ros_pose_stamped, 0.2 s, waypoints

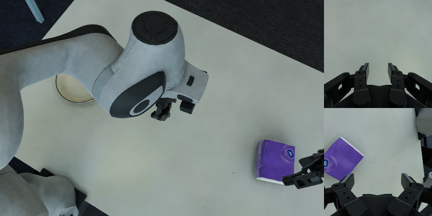R 382 -300 220, -29 34 -89, -83 38 41, 85. L 370 50 245, 3 -8 -100, -99 -12 -2, 37. Camera 145 -58 924, 29 17 -94, 50 -87 0
right_pose: {position: {x: 0.3816, y: -0.3005, z: 0.2204}, orientation: {x: 0.510, y: -0.829, z: -0.227, w: 0.037}}
right_gripper: {position: 0.0849}
left_pose: {position: {x: 0.3703, y: 0.0504, z: 0.2451}, orientation: {x: 0.748, y: -0.663, z: 0.039, w: 0.022}}
left_gripper: {position: 0.0366}

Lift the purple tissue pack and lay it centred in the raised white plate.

right_pose: {position: {x: 0.4002, y: -0.3128, z: 0.1954}, orientation: {x: 0.430, y: -0.847, z: -0.307, w: 0.057}}
left_pose: {position: {x: 0.3878, y: -0.0203, z: 0.2251}, orientation: {x: 0.756, y: -0.653, z: 0.041, w: 0.034}}
left_gripper: {position: 0.0277}
